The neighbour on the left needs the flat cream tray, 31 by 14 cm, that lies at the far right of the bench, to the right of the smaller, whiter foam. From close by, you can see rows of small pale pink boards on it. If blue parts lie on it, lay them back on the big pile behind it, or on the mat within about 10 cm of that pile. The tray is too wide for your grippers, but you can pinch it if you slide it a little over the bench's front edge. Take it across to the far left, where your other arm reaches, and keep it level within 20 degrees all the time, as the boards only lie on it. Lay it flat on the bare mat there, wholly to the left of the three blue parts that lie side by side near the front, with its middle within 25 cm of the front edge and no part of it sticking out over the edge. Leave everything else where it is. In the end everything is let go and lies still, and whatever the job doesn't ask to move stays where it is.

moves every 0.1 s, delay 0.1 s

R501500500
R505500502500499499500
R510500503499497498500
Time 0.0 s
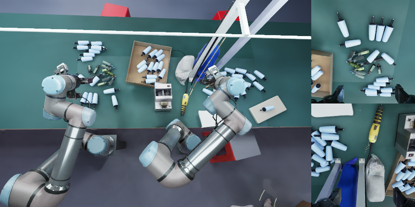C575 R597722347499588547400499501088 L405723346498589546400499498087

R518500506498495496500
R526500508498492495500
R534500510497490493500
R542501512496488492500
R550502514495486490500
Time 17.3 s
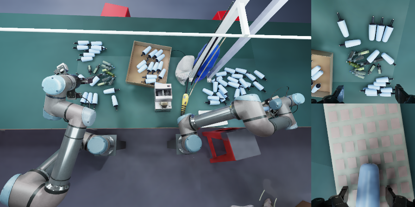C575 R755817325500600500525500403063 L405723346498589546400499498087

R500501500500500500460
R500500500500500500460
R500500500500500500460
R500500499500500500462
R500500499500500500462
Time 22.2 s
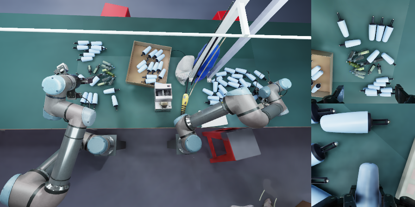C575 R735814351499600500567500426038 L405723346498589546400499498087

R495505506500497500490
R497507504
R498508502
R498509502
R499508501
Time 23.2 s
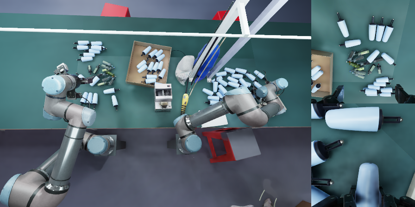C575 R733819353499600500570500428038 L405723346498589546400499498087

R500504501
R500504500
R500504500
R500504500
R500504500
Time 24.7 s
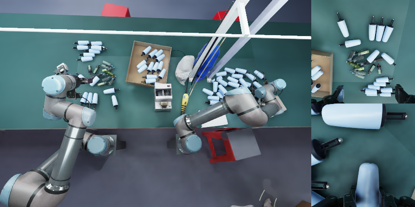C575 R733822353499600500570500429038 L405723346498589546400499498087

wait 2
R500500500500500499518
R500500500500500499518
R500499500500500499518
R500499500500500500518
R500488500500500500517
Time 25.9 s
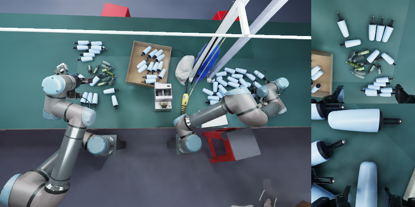C575 R733815353499600500570500429061 L405723346498589546400499498087

R500455500500500500522
R500470500500500499507
R500482500
R500490500
R500494500
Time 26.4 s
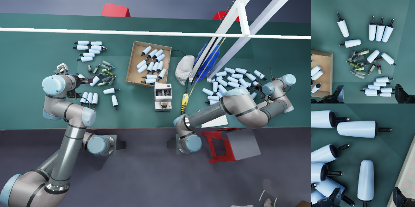C575 R733803353499600500570500429087 L405723346498589546400499498087

R500496500
R500497500
hold
hold
hold
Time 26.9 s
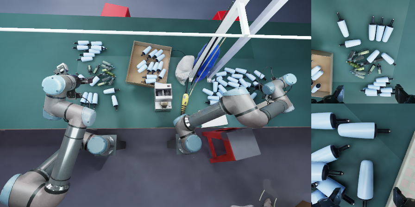C575 R733802353500600500570500429087 L405723346498589546400499498087

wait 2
R501501500
R504501501500503501500
R508500501500507501500
R513500502500512501500
R518501503500517500500
R523500503500522500500
R528501503500527500500
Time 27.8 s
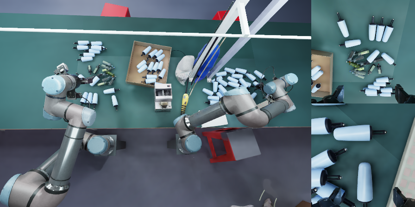C575 R735801354500600500564500423087 L405723346498589546400499498087

R532501503500532500500
R535501503500536500500
R538501503500539500500
R539502503500542500500
R541503503500544500500
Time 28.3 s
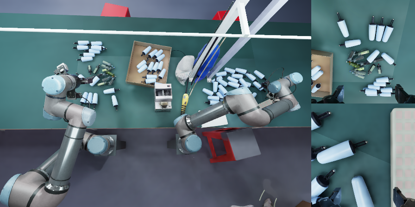C575 R745801355500600500535500406087 L405723346498589546400499498087

R541503502500546500500
R542504502500547500500
R541505501500548500500
R540506500500549500500
R539506499500549500500
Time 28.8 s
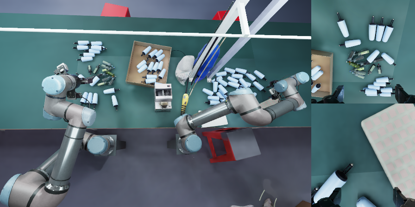C575 R757802357500600500488500401087 L405723346498589546400499498087

R537507498500548500500
R535507497500547500500
R532507497500546500500
R530507496500544500500
R527508496500541500500
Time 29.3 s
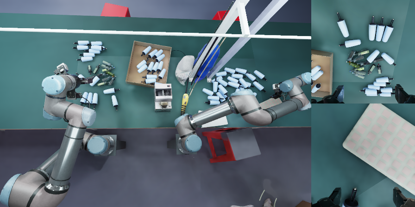C575 R768804357500600500442500418087 L405723346498589546400499498087

R524508496500538500500
R521507495500534500500
R518507496500530500500
R515506496500525500500
R512505496500520500500
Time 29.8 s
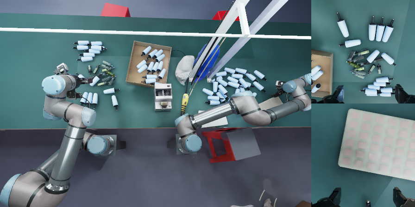C575 R774805356500600500416500446087 L405723346498589546400499498087

R509504497500514500500
R506503497500509500500
R503502498500505500500
R502502498500503500500
R501502499
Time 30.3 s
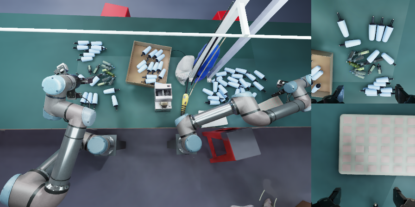C575 R777806356500600500409500459087 L405723346498589546400499498087

R501502499
R501502499
hold
hold
hold
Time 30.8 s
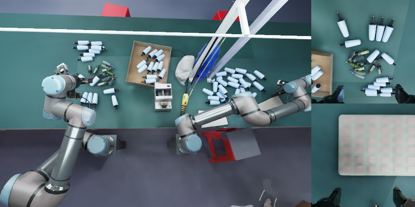C575 R777807355500600500408500460087 L405723346498589546400499498087

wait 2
R499505501
R497511503
R496515503
R495519504
R495520506
R495519506
R495520506
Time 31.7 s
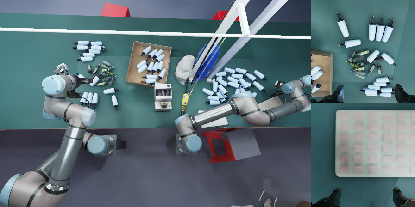C575 R776812356500600500408500460087 L405723346498589546400499498087

R495521505
R496517504
R497516503
R498516502
R498517502
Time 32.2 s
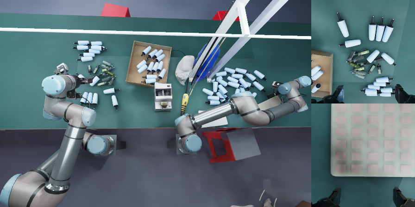C575 R776817357500600500408500460087 L405723346498589546400499498087

R498519502
R499519500
R499518499
R502514493
R504510487
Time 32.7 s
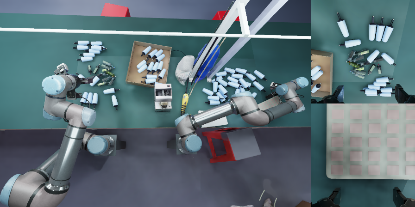C575 R775822357500600500408500460087 L405723346498589546400499498087

R505507486
R505504483500503501500
R505503481500505501500
R504502483500505501500
R504501481500506500500
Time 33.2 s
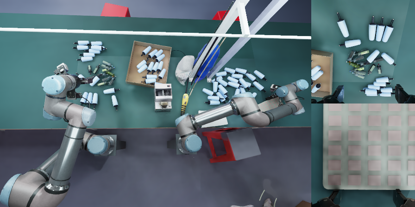C575 R777824353500600500408500461087 L405723346498589546400499498087

R504500480500507500500
R504498483500506500500
R504497481500507500500
R504498480500507500500
R503497482500506500500
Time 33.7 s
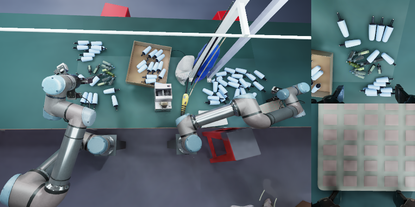C575 R778825347500600500406500467087 L405723346498589546400499498087

R503498481500506500500
R503498480500507500500
R502498482500506500500
R502498481500507500500
R502498480500507500500
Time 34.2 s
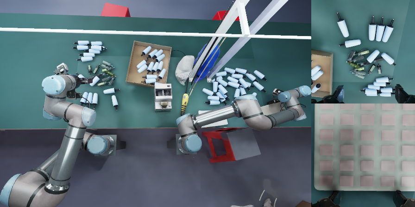C575 R780825341499600500404499474087 L405723346498589546400499498087

R502497482500506500500
R502497481500507500500
R502497480500507500500
R501498482500506499500
R501498481500507499500
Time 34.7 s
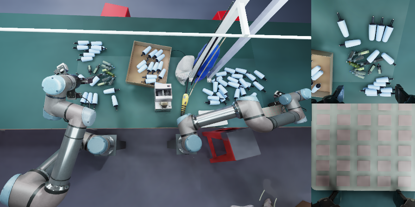C575 R780825336499600500402499480087 L405723346498589546400499498087

R500498479500507499500
R500498482500506500500
R500498480500507500500
R500498479500507500500
R500498482500506500500
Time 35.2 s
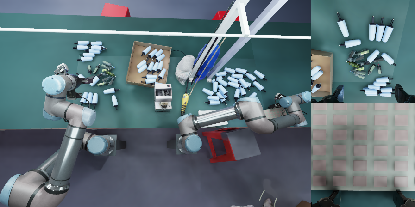C575 R781825330500600500401500487087 L405723346498589546400499498087

R499498481500507500500
R499498480500507500500
R498498482500506500500
R498498481500507500500
R498498480500507500500
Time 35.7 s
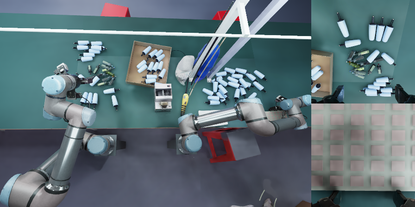C575 R781825324500600500400500494087 L405723346498589546400499498087

R498498482500506500500
R497498481500506500500
R496498480500505500500
R496498482500504500500
R495490485500503500500
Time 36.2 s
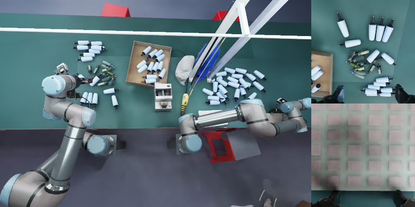C575 R780825319500600500400500500087 L405723346498589546400499498087

R495482489
R487461489
R480443488
R475436487
R472434486
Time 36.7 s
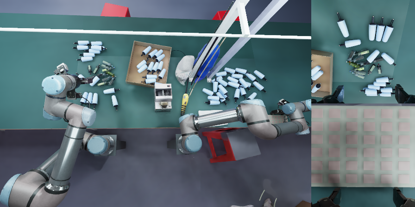C575 R778818315500600500400500502087 L405723346498589546400499498087

R477450489
R484466492
R490481495
R494490498
R497495499
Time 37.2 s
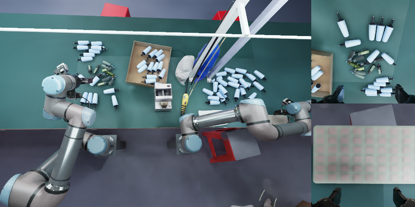C575 R772804311500600500400500502087 L405723346498589546400499498087

R498497500
R499498500
hold
hold
hold
